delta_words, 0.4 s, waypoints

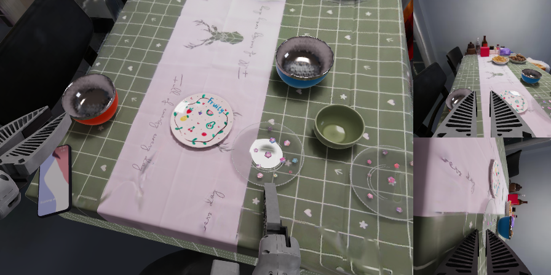R 58 542 166, 8 38 92, 3 -93 38, 15. L -275 348 233, 30 37 88, 95 0 -32, 29. Camera 563, -10 88 47, 99 11 0

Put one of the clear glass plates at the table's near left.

R away 19 tipaway 0 close 15 L left 6 down 25 away 29 tipnear 2 cw 3 tipleft 2 open 1
